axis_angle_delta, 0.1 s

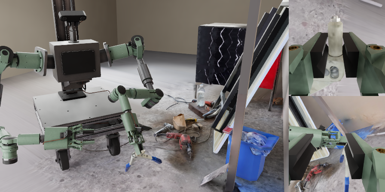R 674 -108 471, 25 97 -8, 76 -25 -60, 37. L 718 111 353, 68 -2 -74, 43 -80 41, 16. Base. Camera 1665 -377 1028, -83 45 -34, 48 88 0

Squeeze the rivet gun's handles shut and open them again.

right position: 0.0 0.0 0.0; rotation: -0.42 -0.89 -0.17 0.1; gripper: 3.8
left position: -3.1 5.8 -4.5; rotation: -0.20 0.02 0.98 4.7; gripper: 0.0
base: 0.0 0.0 0.0
